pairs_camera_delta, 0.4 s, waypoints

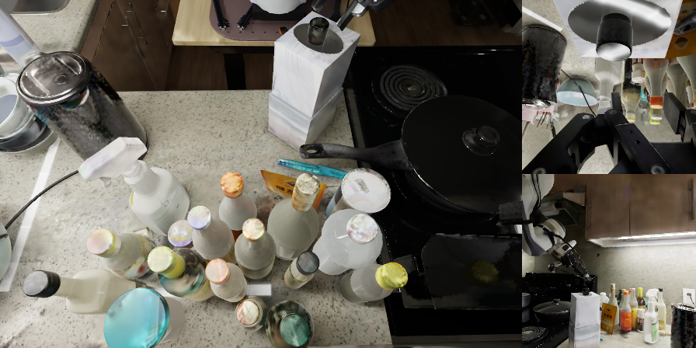R 102 -235 411, -59 69 42, 66 71 -25, 45. Camera 592, 0 -45 -90

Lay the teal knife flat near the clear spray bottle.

position x=-31 y=+61 z=-43 rotation rx=+21.0 ry=+0.9 rz=-18.2 grip=+1
